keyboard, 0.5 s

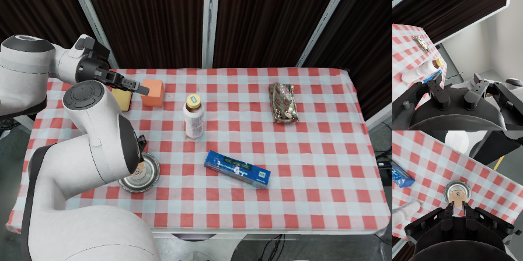R -191 704 238, -1 100 -1, -91 -1 -42, 23. L -140 569 379, 95 5 -31, -8 -91 -41, 85. Camera 858, 0 91 42, 100 0 0

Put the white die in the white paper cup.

R> d5 r4 z62
